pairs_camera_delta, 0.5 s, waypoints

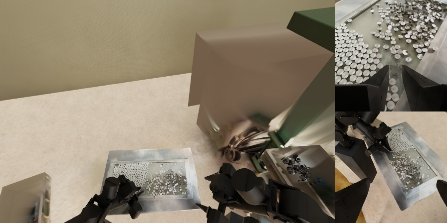R 119 262 530, -67 21 72, 44 -66 60, 86. L -132 381 778, 64 7 76, 59 60 -54, 16. Camera 847, -2 -67 -74

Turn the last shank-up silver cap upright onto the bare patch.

R: position x=+0 y=+0 z=+0 | L: position x=+16 y=-11 z=-17 rotation rx=-15.1 ry=-15.0 rz=+16.4 grip=+1
